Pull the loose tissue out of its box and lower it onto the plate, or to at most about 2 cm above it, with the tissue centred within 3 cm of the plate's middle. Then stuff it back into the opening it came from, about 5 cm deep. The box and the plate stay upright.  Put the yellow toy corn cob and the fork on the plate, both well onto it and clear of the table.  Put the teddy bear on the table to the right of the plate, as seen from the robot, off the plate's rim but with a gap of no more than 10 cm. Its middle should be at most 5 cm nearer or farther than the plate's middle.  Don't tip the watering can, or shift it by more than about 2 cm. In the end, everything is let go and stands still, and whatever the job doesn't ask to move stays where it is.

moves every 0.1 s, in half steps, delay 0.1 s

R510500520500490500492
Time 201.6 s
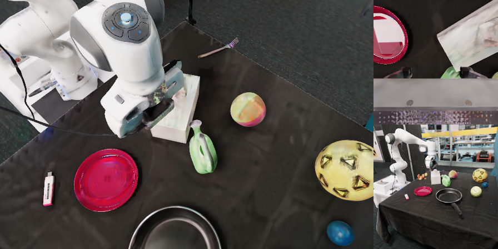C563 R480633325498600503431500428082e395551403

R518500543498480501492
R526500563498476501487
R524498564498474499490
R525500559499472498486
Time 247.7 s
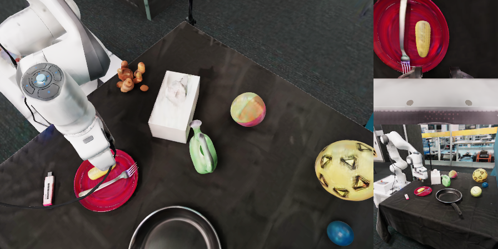C563 R443654321501600500556500417048e381551408

R513488567
R513492567
R513494569
R513498569
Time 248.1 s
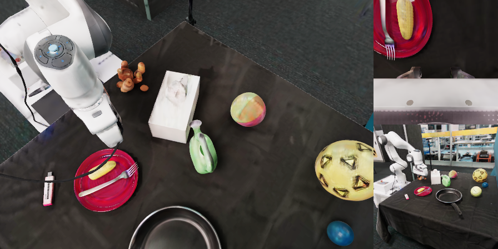C563 R445652333501600500556500417049e375552416

R515498568500498500507
R513500569500498500507
R514500571
R514500571
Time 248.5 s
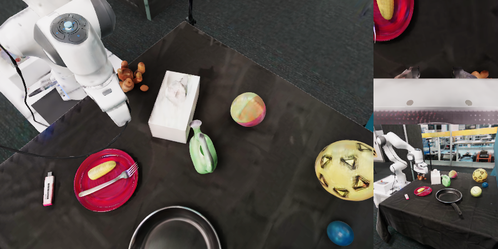C563 R449652350501600500557500418055e368554423

R516500570
R515502568501498502500
R515502568501498502506
R515500568500500500506
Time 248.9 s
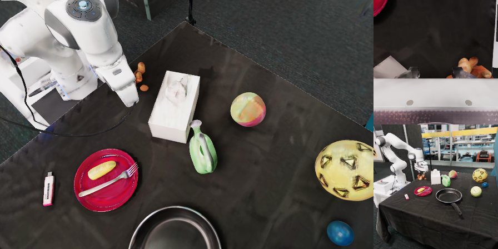C563 R453652364500600500558500419059e362556427

R513498569
R513500569
R513502569500498500500
R515502568
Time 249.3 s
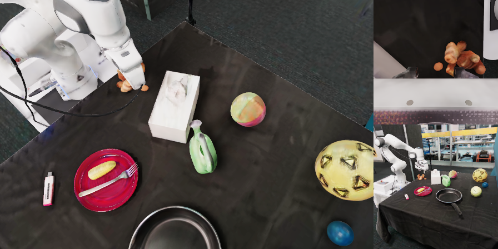C563 R456652376500600500559500419061e357559428

R513504569
R513508569
R514512565
R508508537
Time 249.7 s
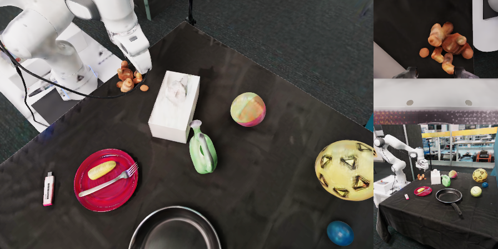C563 R459654392500600500559500420061e354560428

R507514525
R505522526500498500500
R507526533
R506516523
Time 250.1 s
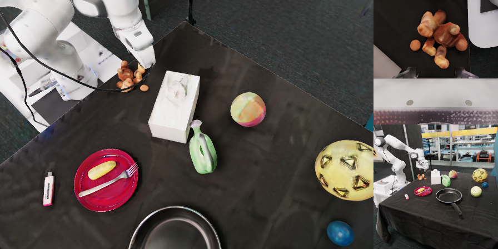C563 R460657397500600500560500420061e355559427

R505514509
R502518506
R502522506
R502518506
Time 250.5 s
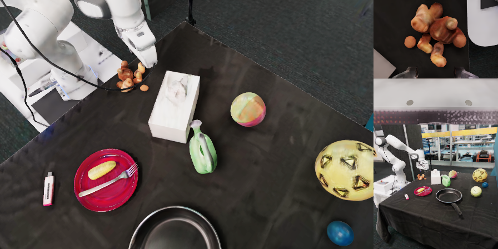C563 R460660398500600500560500420061e357558426

R501514504
R501514504
R502514506
R501510504
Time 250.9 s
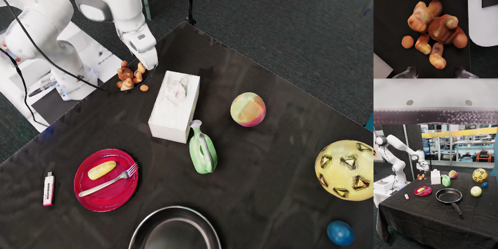C563 R461663399500600500560500420061e358557425

R501506502
hold
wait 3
R500520500
R500534500
